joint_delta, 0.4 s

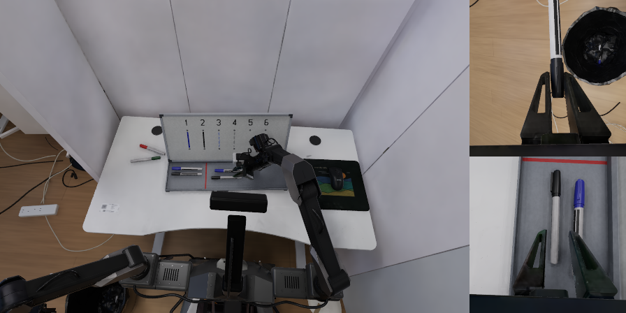R joints 29 145 -116 35 36 -61, 401 17 65, -8 70 -71, 99 11 0, 25. L joints 130 142 -61 8 -41 128, -155 664 -9, 40 45 -80, 9 -89 -45, 15. Camera -109 5 1059, 51 2 -86, 8 -100 3

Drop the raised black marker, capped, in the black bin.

R497508578408498509501 L500500500500500500524
